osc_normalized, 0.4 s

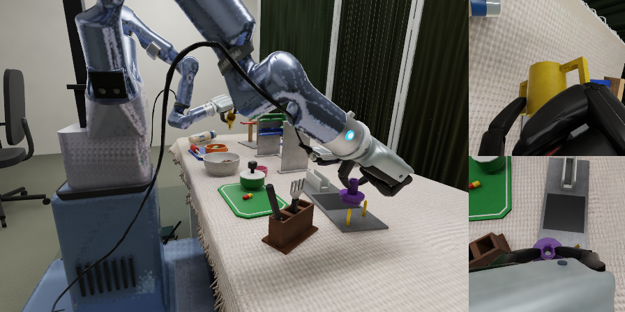R 457 -404 92, 1 58 -81, 100 -3 -1, 17, tips -11 77 130, -9 119 136, -16 85 83, -34 84 78, -53 89 76. L 419 383 130, 50 35 -79, 75 27 60, 44, tips 21 63 129, 24 128 136, 23 85 77, 39 86 69, 57 92 62. Camera 102 -782 286, 27 92 -28, 96 -28 0

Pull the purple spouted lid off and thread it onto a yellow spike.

[-0.006, -0.010, -0.056, -0.008, -0.014, 0.016, 1.00, 0.000, 0.000, 0.000, 0.000, 0.000, 0.000, 0.000, 0.000, 0.000, 0.000, 0.000, 0.000, 0.000, 0.000, 0.000, -0.002, 0.003, 0.000, 0.000, 0.000, 0.000, 0.59, 0.000, 0.000, 0.000, 0.000, 0.000, 0.000, 0.000, 0.000, 0.000, 0.000, 0.000, 0.000, 0.000, 0.000, 0.000]
